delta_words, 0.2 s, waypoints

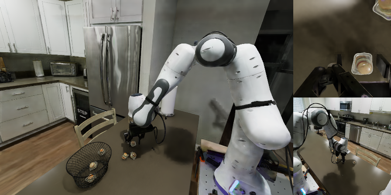R -40 557 634, 1 100 0, -91 0 -42, 61. Camera 575, 3 34 94, 100 -8 0

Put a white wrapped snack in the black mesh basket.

R left 7 away 2 tipaway 0 close 1
